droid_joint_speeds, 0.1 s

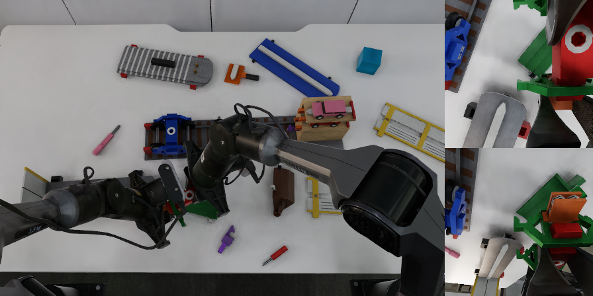R joints 50 119 -79 25 49 99, 216 63 108, -17 35 -92, -90 -43 0, 26. L joints -34 92 -26 -43 16 72, 185 130 77, 13 -32 -94, -91 -42 2, 30. Camera 11 5 845, 38 0 -92, -2 -100 -1

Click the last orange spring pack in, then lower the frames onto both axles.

[0.00, 0.00, 0.00, 0.00, -0.02, 0.03, 1.00, -0.01, 0.00, -0.02, 0.08, 0.02, -0.07, 0.47]
